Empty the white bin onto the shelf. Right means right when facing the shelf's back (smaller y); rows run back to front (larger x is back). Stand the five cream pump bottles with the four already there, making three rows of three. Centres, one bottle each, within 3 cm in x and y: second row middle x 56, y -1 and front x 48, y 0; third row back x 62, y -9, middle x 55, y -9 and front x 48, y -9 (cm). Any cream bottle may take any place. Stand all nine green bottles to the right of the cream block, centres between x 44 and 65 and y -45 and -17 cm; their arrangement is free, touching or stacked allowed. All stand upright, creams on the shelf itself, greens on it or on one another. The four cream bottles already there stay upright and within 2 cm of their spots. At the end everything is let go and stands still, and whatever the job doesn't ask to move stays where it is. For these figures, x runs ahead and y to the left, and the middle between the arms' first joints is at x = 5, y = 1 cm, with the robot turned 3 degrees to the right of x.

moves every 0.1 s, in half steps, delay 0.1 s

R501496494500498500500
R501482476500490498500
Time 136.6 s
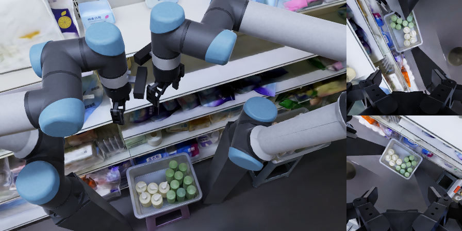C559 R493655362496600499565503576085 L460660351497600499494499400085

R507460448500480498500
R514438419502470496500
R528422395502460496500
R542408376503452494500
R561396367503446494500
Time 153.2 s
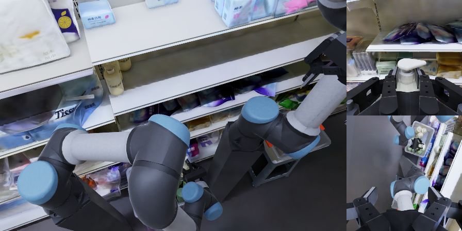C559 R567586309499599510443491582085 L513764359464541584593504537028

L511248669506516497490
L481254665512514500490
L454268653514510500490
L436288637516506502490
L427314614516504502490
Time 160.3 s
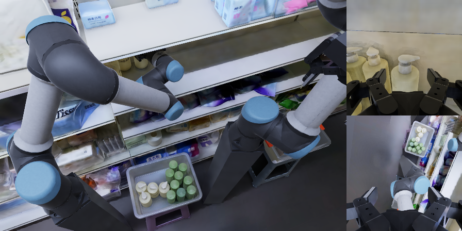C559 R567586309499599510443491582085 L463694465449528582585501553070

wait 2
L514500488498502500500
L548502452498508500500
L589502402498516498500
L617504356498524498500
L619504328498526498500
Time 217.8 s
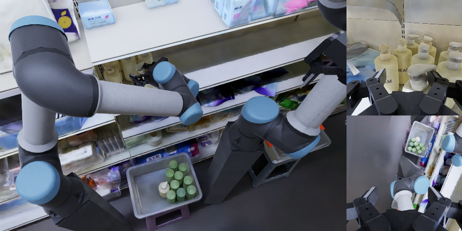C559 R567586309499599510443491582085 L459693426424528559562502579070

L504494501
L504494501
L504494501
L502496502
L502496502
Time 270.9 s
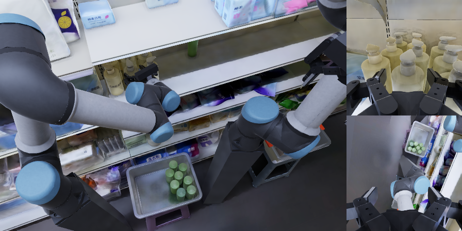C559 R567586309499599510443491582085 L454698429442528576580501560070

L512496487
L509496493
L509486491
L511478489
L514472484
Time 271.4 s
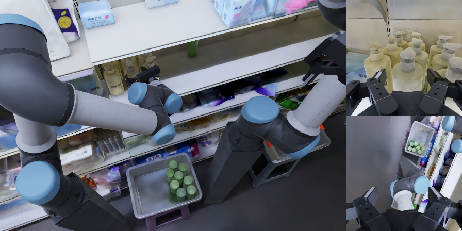C559 R567586309499599510443491582085 L456696426442528576580501560070

L514474486
L511482489
L506490497
L504496501
L502496500
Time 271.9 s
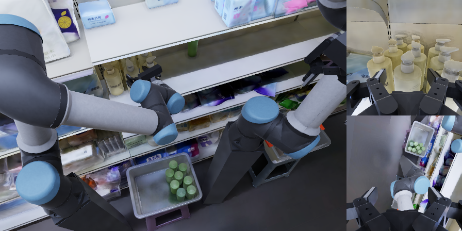C559 R567586309499599510443491582085 L458693424442528576580501560070

L502496500
L502496500
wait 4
L508504497
L531520492500506500500
L567544484500510500500
L601570470500516500500
L629596454500518500500
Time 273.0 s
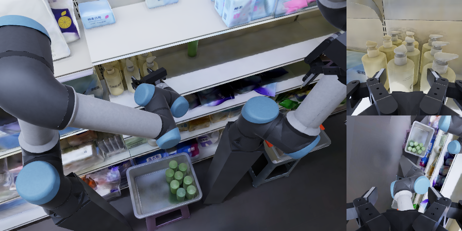C559 R567586309499599510443491582085 L468699422446528579583500556070

L649622434498522500500
L664646416498526500500
L667668392498530500500
L662688371500532500500
L648706350500534500500
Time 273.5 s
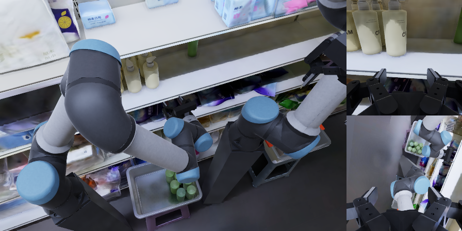C559 R567586309499599510443491582085 L505732401464530589593500537070

L628720335500536500500
L601730321500536502500
L571734320500536502500
L539736321500536500500
L507732332498536500500
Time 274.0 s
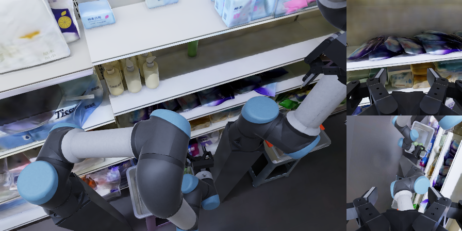C559 R567586309499599510443491582085 L528783361491530595600500509070

L479722348498534500500
L456708369500532502500
L439690391500530500500
L430670416500528500500
L429646439500526500500
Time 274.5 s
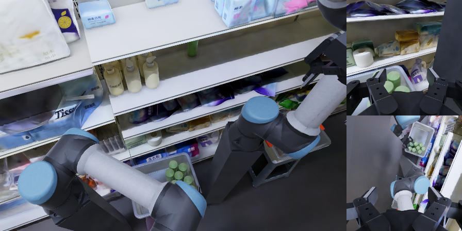C559 R567586309499599510443491582085 L519829331516531594599499484070

L433622459502522502500
L441596474502518502500
L451570486500512500500
L468542496500508500500
L484520502
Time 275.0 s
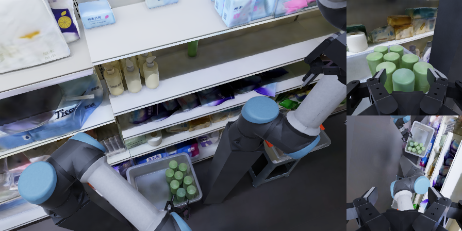C559 R567586309499599510443491582085 L508849324528531591596500471070

L491506505
L494504503
L494502503
L496502503
L495502505
L496502503
L498500504
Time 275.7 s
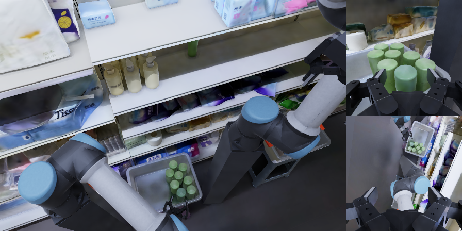C559 R567586309499599510443491582085 L507850324528531591596500470070

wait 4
L499510504
L501520508
L505528511
L507528511
L507526511
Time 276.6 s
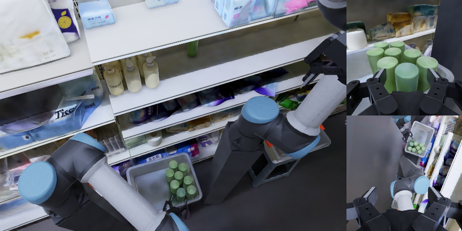C559 R567586309499599510443491582085 L508854326528531591596500470070

L504526513
L506524513
L506522515
L508518515
L508516517
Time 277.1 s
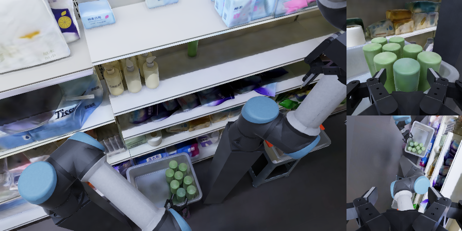C559 R567586309499599510443491582085 L508859330528531591596500470070

L508512517
L508510519
L508506517
L508504517
L506502513
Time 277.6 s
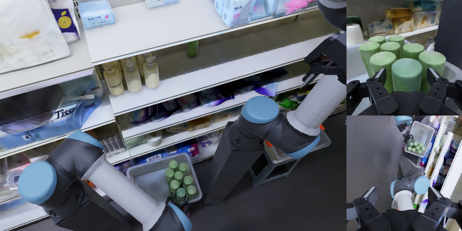C559 R567586309499599510443491582085 L510861334528531591596500470070

L505504511
L503502506500500500460
L504502502500500500460
L502500500500500500460
L502500498500500500460
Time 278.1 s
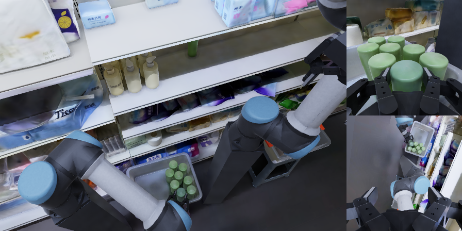C559 R567586309499599510443491582085 L510861335528531591595501470051

L502500500498500500460
L502500498498500500460
L502500498500500498460
hold
hold
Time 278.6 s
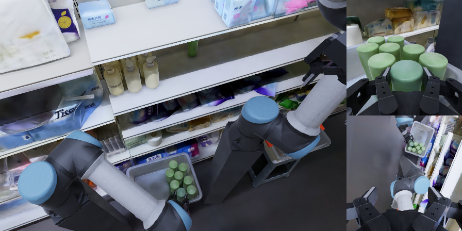C559 R567586309499599510443491582085 L510861335528530591596500470051

hold
hold
L500492500
L500484500
L500474500
L502468498
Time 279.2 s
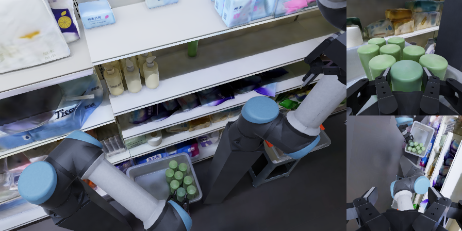C559 R567586309499599510443491582085 L510859335528531591596500470051

L502464498
L504464497
L504464497
L504466497
L504466497
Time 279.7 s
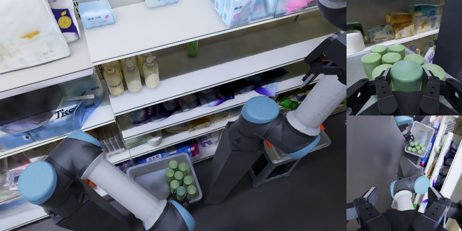C559 R567586309499599510443491582085 L510852335528531591596500470051

L504466497498504500490
L504464497
L504462497500506500490
L506462497500506498490
L506462497500508498490
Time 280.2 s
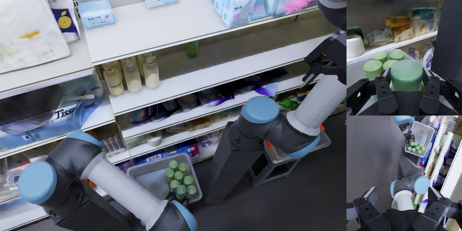C559 R567586309499599510443491582085 L510845335531531590595500468051

L506464497500506500490
L504462497500506500490
L504462497
L504462497500506498490
L506462497502506498490
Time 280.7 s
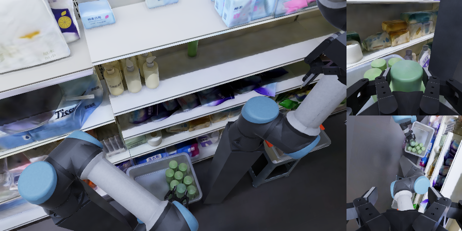C559 R567586309499599510443491582085 L510837335534532589593500464051

L506462497502508500490
L504462497500506500490
L504462497500506500490
L504462497500506498490
L506462499500506498490
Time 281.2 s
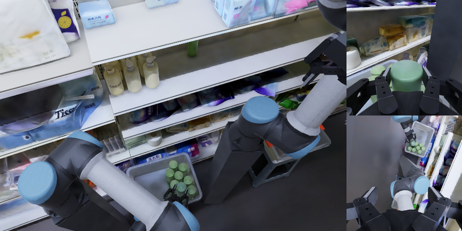C559 R567586309499599510443491582085 L510830335538531587592500460051

L504462499500506498490
L504462497500506500490
L504462497502506500490
L504462497500506500490
L504462499
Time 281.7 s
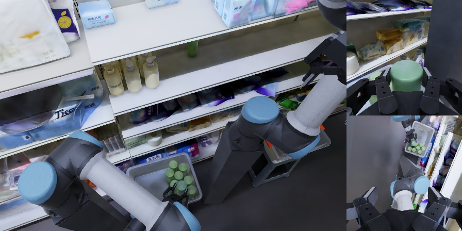C559 R567586309499599510443491582085 L510823335542531585590500456051

L504474499
L504486499
L504494499
L504494499
L504496499
hold
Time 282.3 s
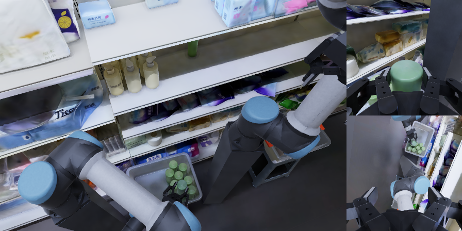C559 R567586309499599510443491582085 L511820335543532585589500455051

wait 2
L506492501
L522476505500498500490
L547450512498494502490
L569420525496488501490
L587390541496484501490
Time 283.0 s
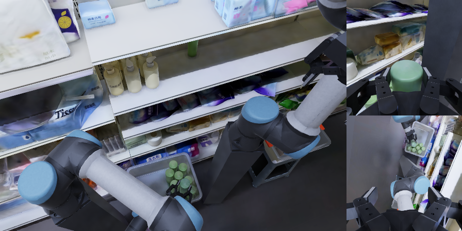C559 R567586309499599510443491582085 L518812337540533586591500458051

L597358565496482501490
L599330591496482503490
L590302620496480501490
L574280649496480499490
L547262669498480500490
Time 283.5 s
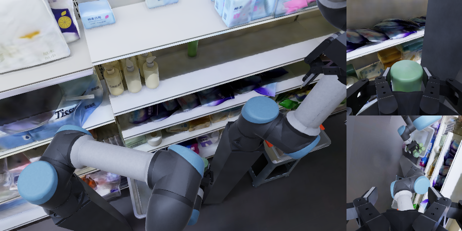C559 R567586309499599510443491582085 L539772359526535590596500472051

L517252684500480500490
L486250688502480500490
L459258682504480499490
L436276667504482499490
L421302645504484499490
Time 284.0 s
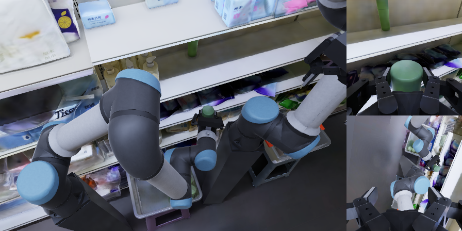C559 R567586309499599510443491582085 L535716401512533594599500488051

L421334617504488501490
L433376584504492501490
L457426551
L481470522
L495494505
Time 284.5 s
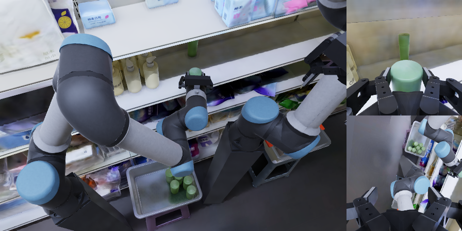C559 R567586309499599510443491582085 L522690419506531595600500494051

hold
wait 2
L502502514498498500490
L502510561496496499490
L498518627492496499490
L486526688490498499490
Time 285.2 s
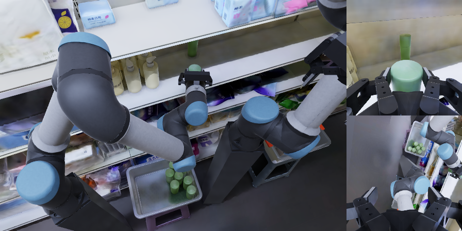C559 R567586309499599510443491582085 L522691429504533594600499496051

L467524726492500499490
L445520739
L429512727504502501490
L424508686506502501490
L444504622506502501490
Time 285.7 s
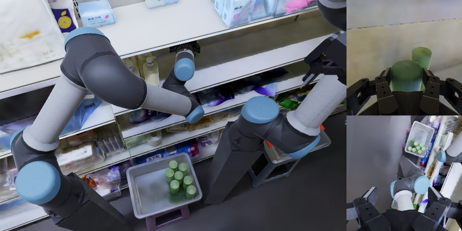C559 R567586309499599510443491582085 L510694479505534594600499495051

L473504555
L496506514
L502506500
L502506500
L502506500
L502506500
L502504500
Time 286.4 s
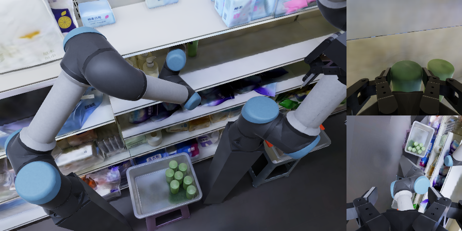C559 R567586309499599510443491582085 L506694486505533594600499495051

hold
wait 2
L500508500
L500514500
L500516500
L500512500
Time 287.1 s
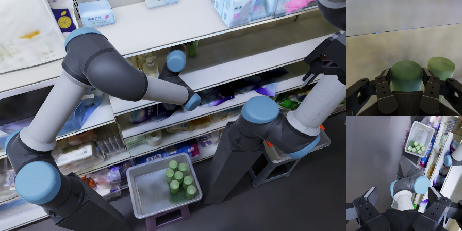C559 R567586309499599510443491582085 L506697486505533594600499495051

L500510500
L500508500
L502506500
L502504500500500500515
L500504500500500500515
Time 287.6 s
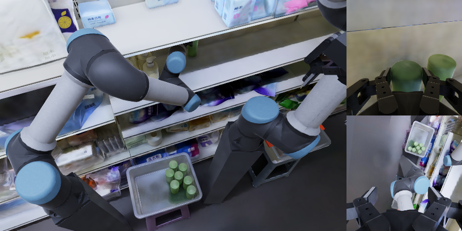C559 R567586309499599510443491582085 L506698486505533594600499495051

L500504500500500500515
L500504500500500502510
L499496492
L498486486
L499476480
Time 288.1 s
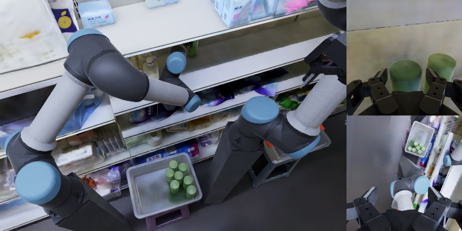C559 R567586309499599510443491582085 L506697485505533594600499495066

L499472480
L498480486
L497488494
L498494498
L498494498
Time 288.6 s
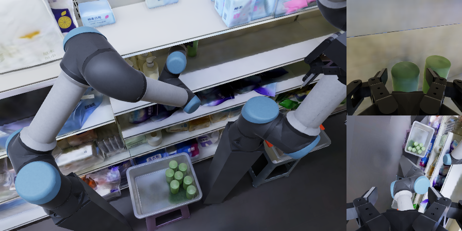C559 R567586309499599510443491582085 L506694482505533594600499495066

L498494500
L498496500
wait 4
L510508483
L540528439498504500500
L577556373494508499500
L601578309492512499500
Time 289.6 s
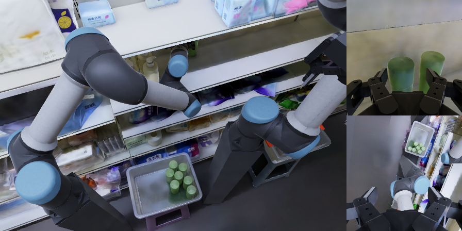C559 R567586309499599510443491582085 L512698472507535594600499493066

L603588261494516499500
L586586233496518499500
L561578224500520500500
L534560236502520500500
L510542263506520501500
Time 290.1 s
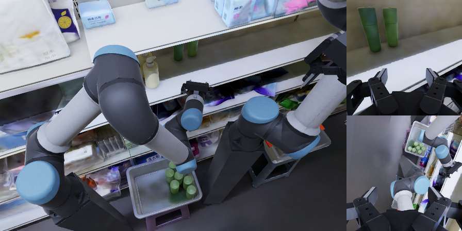C559 R567586309499599510443491582085 L530717413520537591598500479066

L493526305506518499500
L484514355506514497500
L487504412504510497500
L495500461
L499500492
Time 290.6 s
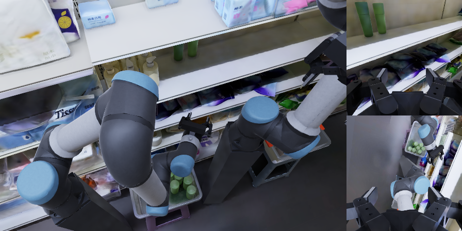C559 R567586309499599510443491582085 L527721383530533590595500469066

hold
hold
hold
L505510495
L521536480
L542574459498502502500
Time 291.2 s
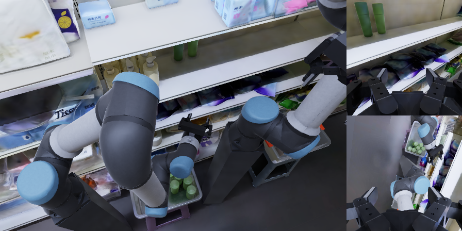C559 R567586309499599510443491582085 L528722382530533590595499469066

L558616437496502503500
L565650416496504503500
L563682399496504501500
L553710386496504501500
L537730380498504502500
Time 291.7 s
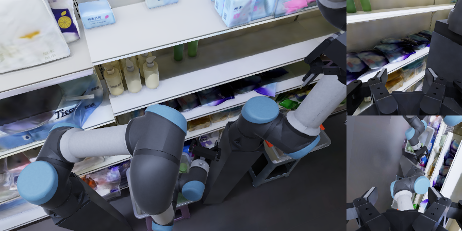C559 R567586309499599510443491582085 L542757363531537588594500466066

L515742379500506502500
L490746386502506500500
L467744397502506500500
L447734413504506499500
L432718429506506499500
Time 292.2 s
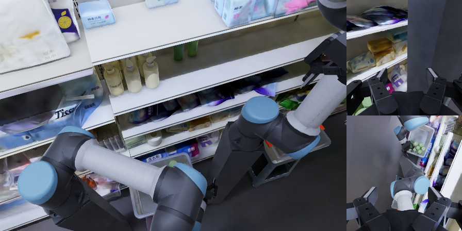C559 R567586309499599510443491582085 L540811338535536586593500462066

L422694448506506497500
L422664466506506497500
L428632481504506497500
L443598489504504499500
L462560495
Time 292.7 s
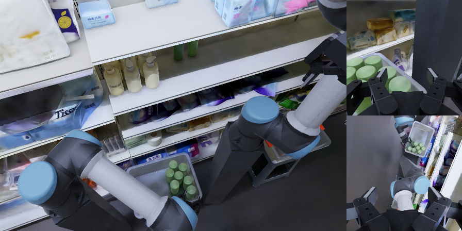C559 R567586309499599510443491582085 L524847330540532586591500458066

L482528500
L494508501
hold
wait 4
L504504501500486500500
L510504499500470500500
